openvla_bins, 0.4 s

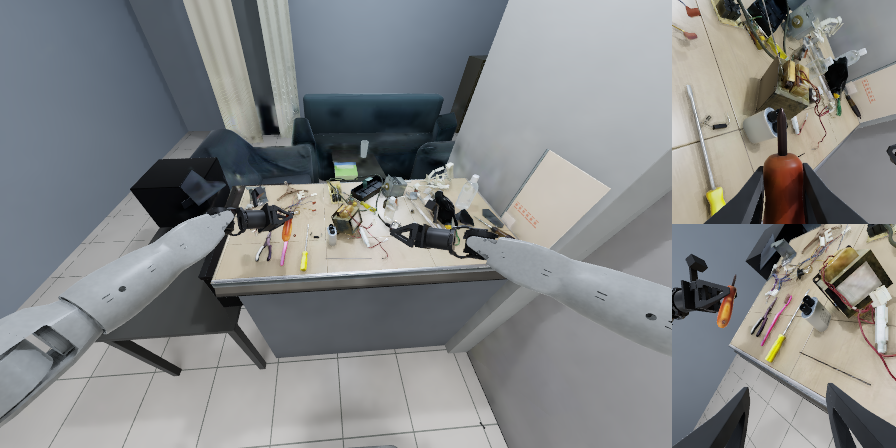R 185 28 689, -82 -11 56, 55 12 83, 50. L -163 -22 770, 76 -7 64, 59 -33 -74, 24. Base. Head -3 45. Camera 704, 0 -71 -70

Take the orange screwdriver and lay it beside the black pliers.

153 126 127 134 159 107 146 85 123 140 119 100 150 0 128 128 128 128 128
